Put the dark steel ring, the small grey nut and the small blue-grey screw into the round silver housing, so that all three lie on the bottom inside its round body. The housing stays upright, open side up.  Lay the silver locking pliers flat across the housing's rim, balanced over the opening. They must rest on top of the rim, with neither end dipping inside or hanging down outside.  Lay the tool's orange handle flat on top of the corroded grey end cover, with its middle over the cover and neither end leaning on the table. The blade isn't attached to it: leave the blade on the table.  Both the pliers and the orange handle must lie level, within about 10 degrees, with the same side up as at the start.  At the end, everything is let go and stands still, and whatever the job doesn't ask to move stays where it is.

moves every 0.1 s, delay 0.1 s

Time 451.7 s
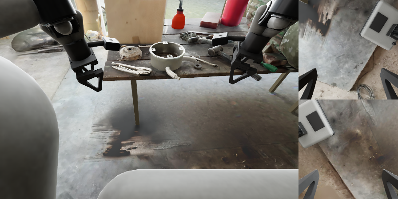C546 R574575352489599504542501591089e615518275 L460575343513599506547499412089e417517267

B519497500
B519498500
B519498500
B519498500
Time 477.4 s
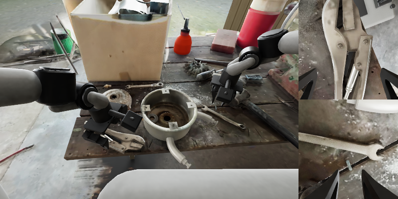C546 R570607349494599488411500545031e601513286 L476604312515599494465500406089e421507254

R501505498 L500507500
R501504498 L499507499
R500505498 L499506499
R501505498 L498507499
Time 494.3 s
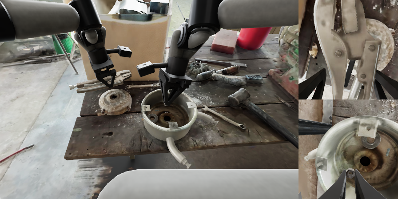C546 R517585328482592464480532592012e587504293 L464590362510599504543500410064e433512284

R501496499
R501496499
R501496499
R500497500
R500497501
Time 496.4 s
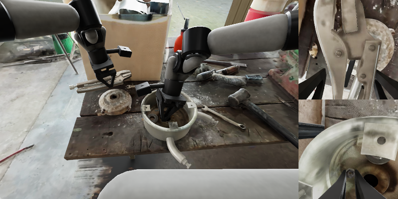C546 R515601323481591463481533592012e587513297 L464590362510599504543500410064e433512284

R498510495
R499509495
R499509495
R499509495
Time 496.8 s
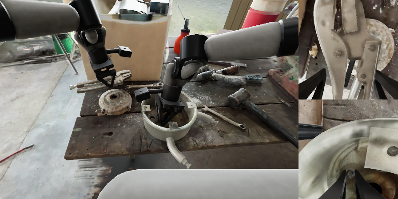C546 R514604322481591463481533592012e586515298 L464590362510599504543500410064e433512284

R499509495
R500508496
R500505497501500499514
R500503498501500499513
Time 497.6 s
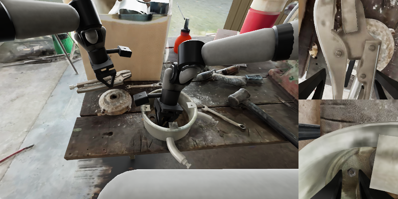C546 R513607320481591463482533592023e586517299 L464590362510599504543500410064e433512284

Re503503500
R499499498
R499497501
R499497501
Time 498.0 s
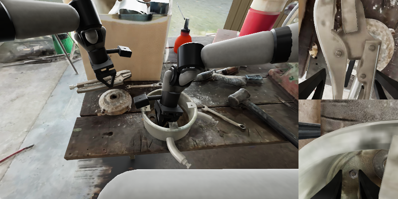C546 R514608320482591463481534592023e586518299 L464590362510599504543500410064e433512284

R500497501
hold
hold
hold
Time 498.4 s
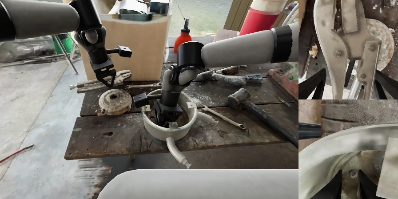C546 R513607320482591463481534592023e586518299 L464590362510599504543500410064e433512284

R502487504
R504475508
R508458517
R510446522
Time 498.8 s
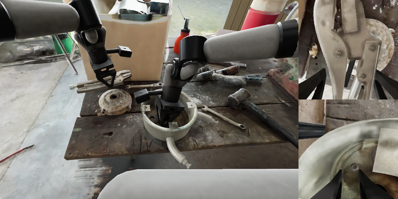C546 R515600322482590461481536591023e588514297 L464590362510599504543500410064e433512284

R516451533504502504500
R521461542505504507500
R530480549505507510509
R531491551506507513509
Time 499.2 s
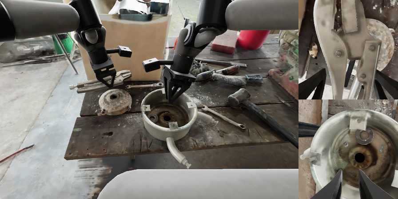C546 R522583337472590467481528594026e592509292 L464590362510599504543500410064e433512284

R532500551506508514511e523522497
R532505549505508514507e519526501
R529518543505508517509
R526529537505509519506
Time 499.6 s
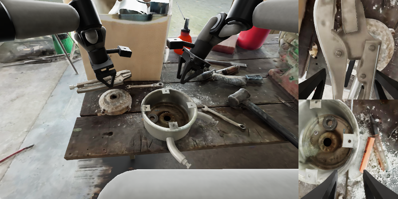C546 R533583358450584479485515598038e600517290 L464590362510599504543500410064e433512284

R517537522504509518500
R509539508503508516500
R502529501502506512500
R500520500501505509500
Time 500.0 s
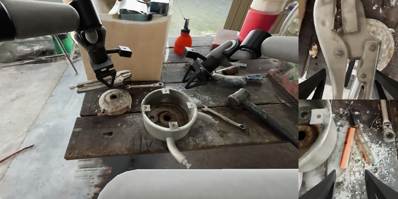C546 R537599362432572488493509599040e605528290 L464590362510599504543500410064e433512284

R500507502501503505500
R502500504
R502497505
R501497504
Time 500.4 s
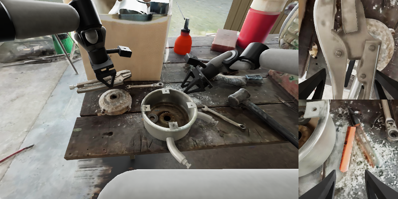C546 R537601362429569489494509599040e606532289 L464590362510599504543500410064e433512284

R501498504
R501498503
R500498502
R499498501
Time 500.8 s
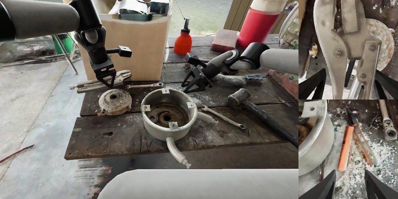C546 R537601363428569491495508600040e606532289 L464590362510599504543500410064e433512284

hold
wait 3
R494504498
R488510495501501499500
R483517491
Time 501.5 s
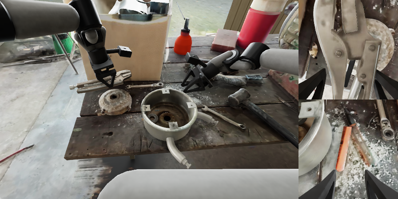C546 R537601364428569495497505600040e606533290 L464590362510599504543500410064e433512284

R479523486
R483523489
R488519492
R493513495
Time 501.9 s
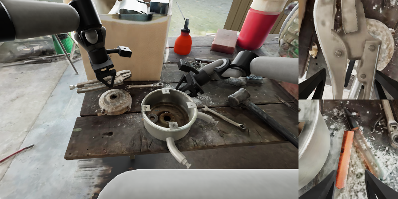C546 R530607361428569494496506600040e604535291 L464590362510599504543500410064e433512284

R497511496
R499508496
R499505496
R500504496
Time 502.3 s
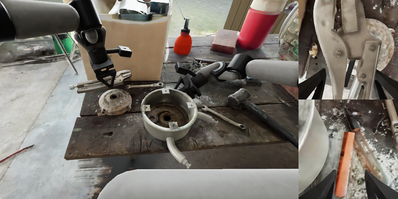C546 R529609361428569494497506600040e604537292 L464590362510599504543500410064e433512284

R500504496
R500504496
R500504496
R500503497
R500501498
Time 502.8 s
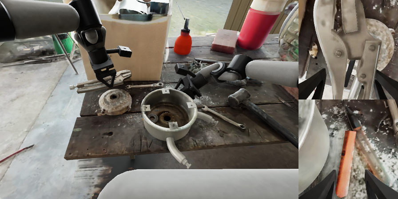C546 R529610361428569493496506600040e604537292 L464590362510599504543500410064e433512284

hold
hold
hold
R500499500500500500460
R500499500500500500460
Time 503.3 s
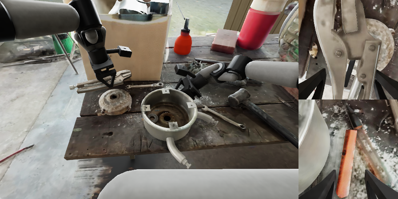C546 R529610361428569493496507600026e604537292 L464590362510599504543500410064e433512284

R500499500500500500474
R500499500500500500484
R500499500500500500484
R499499500500500500484
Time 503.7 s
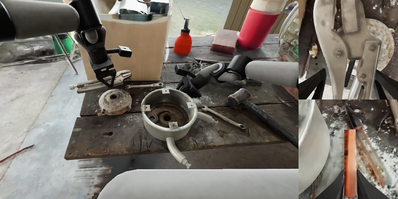C546 R529610361428569493496506600016e603537292 L464590362510599504543500410064e432512283

R500490501 L504496491500498500490
R500482503 L509494481500496500490
R500471512500498500490 L514490469500494500490
R499459520501496501490 L513488463501492500490
R499461530503494501490 L516487461501491500490
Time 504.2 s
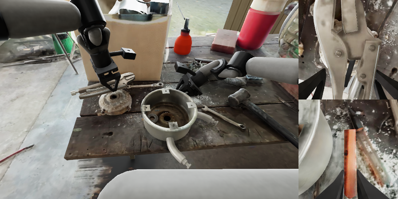C546 R530605363429570490494508599016e602536293 L471587350510599505550499413064e430511281

R496469530503492501490 L518489462500490501490
R495481522502493501490 L525494465499491500490
R495486514501494501490 L530498467499492500490
R496488508501496501490 L536499475499495500490
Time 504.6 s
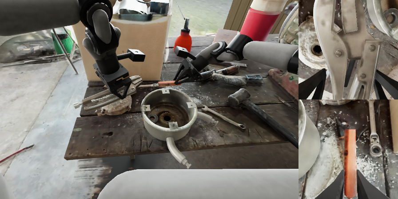C546 R529598372430570485486507599016e597535298 L481583336509599508562500422064e430509279

R497490504 L542499482e525480513
R498491502 L547497495e533476517
R500491502 L546494504
R500491502 L549497505
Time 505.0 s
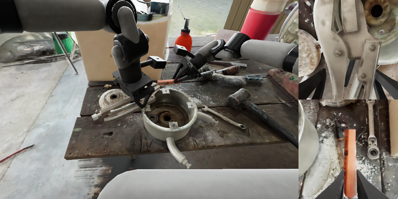C546 R529598373430570484485507599016e596535299 L499582331509599507563500422064e440505285

R500491502 L548503502
R500492503 L542502502
R500494502 L537499504
R500497501 L526499503
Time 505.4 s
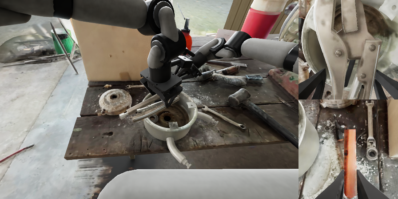C546 R529596373430570485485506599016e596535299 L517583331509599506562499422064e454500291

L516501503
L506500503e514490498
L500500503e508492497
L498499502
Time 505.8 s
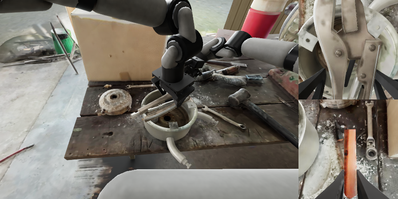C546 R529596373430570485484506599016e595535299 L521584331508599506562500421064e460497292

L499499503
L499500503
L499500503
L499500503
L499500501
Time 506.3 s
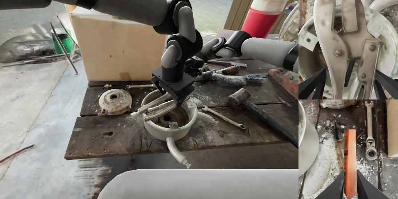C546 R529596373430570485484506599016e595535299 L521584332509599507562500422064e461496291

hold
hold
hold
hold
hold
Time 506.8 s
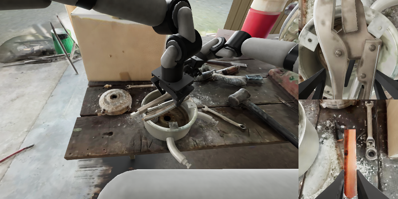C546 R529596373430570485484506599016e595535299 L521584332508599507562500422064e461497292

hold
L501504501498500500490
L502508502497500499490
L502506502
L502505500e514489496
L502504501e517485493
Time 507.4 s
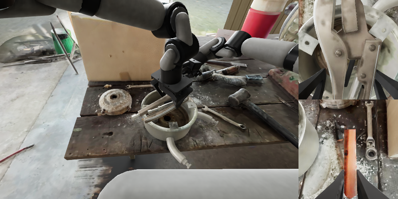C546 R529596373430570485484506599016e595535299 L521588332510599503564496423064e462498293

L501502504501501501490
L504500505
L501503503e512492496
L501506501499500499490e514491496
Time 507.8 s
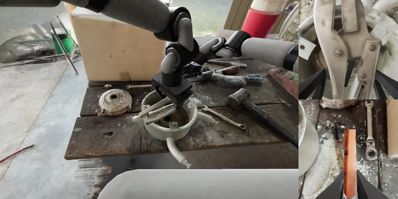C546 R529596373430570485484506599016e595535299 L521590333510599503563496423064e466495292

L501501502
L501499502500501500520
L500499500500501500520
L499499500500500500518
